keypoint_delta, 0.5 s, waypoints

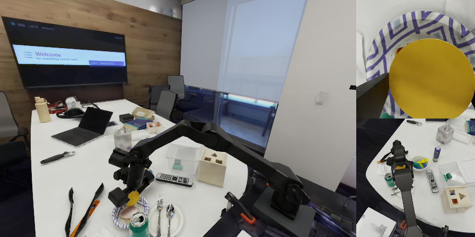R -174 527 469, -22 97 3, 54 10 84, 66. Camera 612, 1 34 94, 100 -4 0

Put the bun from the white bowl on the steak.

R499524494502500504498499495
